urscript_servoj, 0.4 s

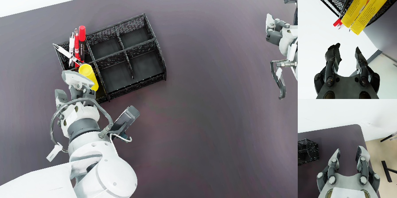R joints -75 -78 100 -113 -80 4 64, 522 -358 213, 82 -12 -56, -15 -99 -1, 51. L joints 13 -69 21 -98 100 -23 -84, 511 91 169, 93 12 -34, -32 70 -63, 41. Camera 221 0 914, 28 -8 -96, -26 -97 0
servoj([-1.3171, -1.3671, 1.7461, -1.9693, -1.4027, 0.0618, 1.1101]) # right
rq_move(147) # right
servoj([0.2346, -1.1974, 0.3688, -1.7022, 1.7476, -0.3927, -1.4677]) # left
rq_move(168) # left

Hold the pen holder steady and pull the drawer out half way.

rq_move(148) # right
servoj([0.2957, -1.2301, 0.2107, -1.6474, 1.6433, -0.2559, -1.5240]) # left
rq_move(166) # left
